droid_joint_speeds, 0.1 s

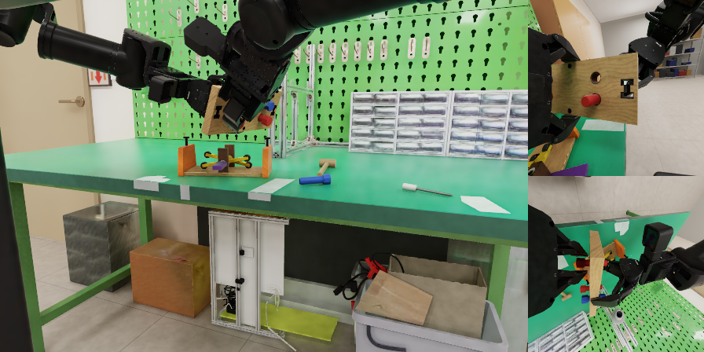R joints -10 -61 58 -140 -3 38 -7, 371 -79 143, 69 55 -48, 70 -34 62, 31. L joints -51 35 -78 -82 -46 -35 2, 435 -70 161, 9 -94 -34, 6 34 -94, 96. Camera -280 -426 172, 90 40 -19, 41 -91 0

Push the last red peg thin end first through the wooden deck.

[0.01, -0.01, 0.01, 0.01, 0.01, -0.05, -0.01, 0.71, 0.00, 0.00, 0.00, 0.00, 0.00, 0.00, 0.00, 0.50]
